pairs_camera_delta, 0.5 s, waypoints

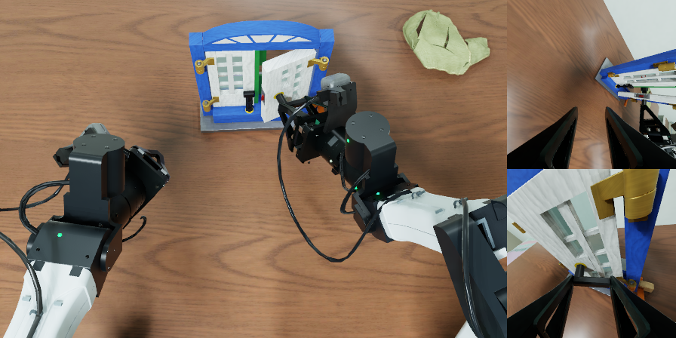R 70 -101 858, -54 -63 56, 83 -28 48, 47. L -157 -4 787, 17 -38 91, 67 -63 -39, 36. Camera 901, 0 -34 -94

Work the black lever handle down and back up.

R: position x=+10 y=+6 z=-8 rotation rx=+9.2 ry=+8.0 rz=-16.8 grip=-44 | L: position x=+0 y=+0 z=+0 rotation rx=-0.1 ry=-0.1 rz=-0.2 grip=+1
